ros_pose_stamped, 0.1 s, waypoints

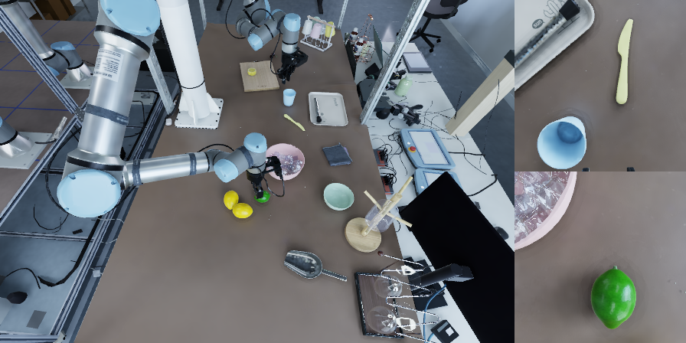R 379 -593 101, 0 -1 -100, 32 -95 0, 76. L 504 67 206, 0 0 -100, -65 -76 0, 36. Camera 421 -1127 1002, -4 57 -82, 100 7 0
right_pose: {position: {x: 0.3791, y: -0.5926, z: 0.1010}, orientation: {x: 0.987, y: 0.163, z: -0.001, w: 0.002}}
right_gripper: {position: 0.0755}
left_pose: {position: {x: 0.5039, y: 0.0674, z: 0.2062}, orientation: {x: -0.937, y: 0.349, z: -0.001, w: 0.001}}
left_gripper: {position: 0.0361}

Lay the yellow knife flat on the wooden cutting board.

right_pose: {position: {x: 0.3789, y: -0.5934, z: 0.1005}, orientation: {x: 0.987, y: 0.164, z: -0.002, w: 0.002}}
right_gripper: {position: 0.0763}
left_pose: {position: {x: 0.5271, y: 0.0188, z: 0.1262}, orientation: {x: -0.934, y: 0.358, z: -0.001, w: 0.001}}
left_gripper: {position: 0.0363}
